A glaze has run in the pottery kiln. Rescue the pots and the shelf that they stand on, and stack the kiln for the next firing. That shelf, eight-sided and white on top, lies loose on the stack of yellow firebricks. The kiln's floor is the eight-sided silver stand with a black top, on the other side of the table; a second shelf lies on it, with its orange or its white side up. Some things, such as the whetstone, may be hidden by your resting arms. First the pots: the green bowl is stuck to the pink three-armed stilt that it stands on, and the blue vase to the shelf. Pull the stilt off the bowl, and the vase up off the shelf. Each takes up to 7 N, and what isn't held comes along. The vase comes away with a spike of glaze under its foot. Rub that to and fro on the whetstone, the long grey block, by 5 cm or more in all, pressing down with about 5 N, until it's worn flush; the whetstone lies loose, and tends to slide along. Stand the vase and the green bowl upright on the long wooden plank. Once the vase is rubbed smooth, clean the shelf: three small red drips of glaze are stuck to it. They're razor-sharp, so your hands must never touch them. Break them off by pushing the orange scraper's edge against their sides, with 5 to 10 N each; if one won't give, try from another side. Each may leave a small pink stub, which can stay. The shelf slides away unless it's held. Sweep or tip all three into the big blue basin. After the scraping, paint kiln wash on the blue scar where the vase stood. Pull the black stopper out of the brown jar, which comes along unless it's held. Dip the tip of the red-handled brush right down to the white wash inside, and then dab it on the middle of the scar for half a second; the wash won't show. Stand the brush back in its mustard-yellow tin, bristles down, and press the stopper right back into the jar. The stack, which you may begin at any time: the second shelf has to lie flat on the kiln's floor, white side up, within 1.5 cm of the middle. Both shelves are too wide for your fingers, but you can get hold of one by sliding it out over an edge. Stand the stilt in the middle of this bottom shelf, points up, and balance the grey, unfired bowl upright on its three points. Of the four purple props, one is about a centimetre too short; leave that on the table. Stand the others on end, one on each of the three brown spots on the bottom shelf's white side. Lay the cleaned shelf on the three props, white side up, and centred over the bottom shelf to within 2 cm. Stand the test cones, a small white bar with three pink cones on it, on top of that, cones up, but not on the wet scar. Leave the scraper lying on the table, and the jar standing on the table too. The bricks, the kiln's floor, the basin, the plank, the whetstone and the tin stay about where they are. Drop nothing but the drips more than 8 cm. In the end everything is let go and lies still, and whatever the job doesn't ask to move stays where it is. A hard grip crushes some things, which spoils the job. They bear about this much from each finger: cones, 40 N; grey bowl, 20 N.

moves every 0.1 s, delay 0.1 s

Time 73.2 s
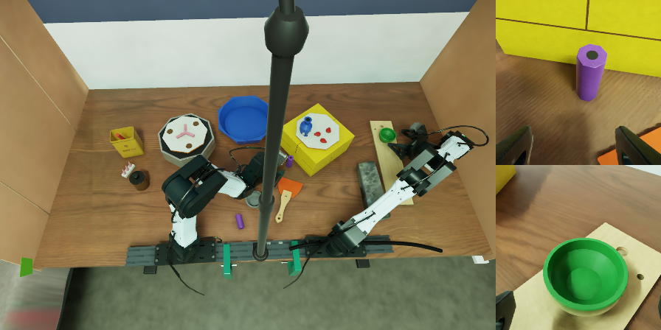C562 R649737406440543567575501566091 L532735376558557559571501429055

L510489502502503497500
L506495500501503499500
L504497499
L503499499
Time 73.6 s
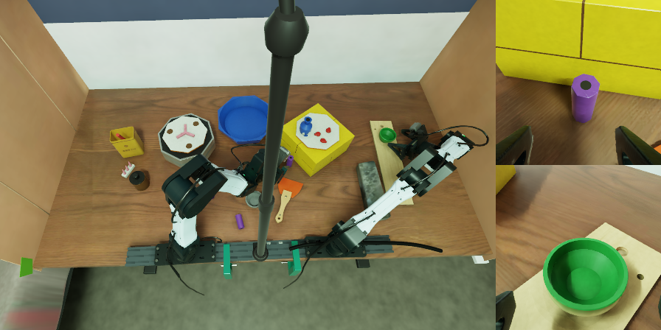C562 R649737406440543567575501566091 L534733377560554559570501428055

L502500499
hold
hold
hold
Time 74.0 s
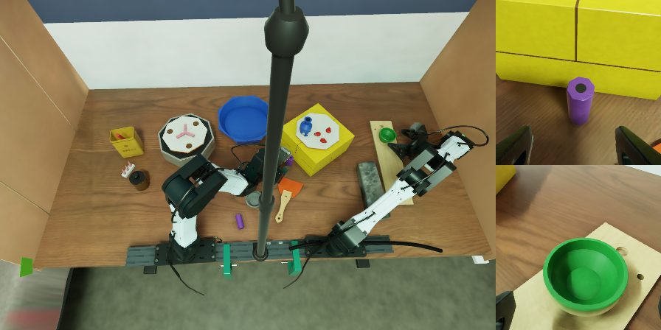C562 R649737406440543567575501566091 L534732377561554558569501427055

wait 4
L507505506
L513509512
L512509511
L510508510
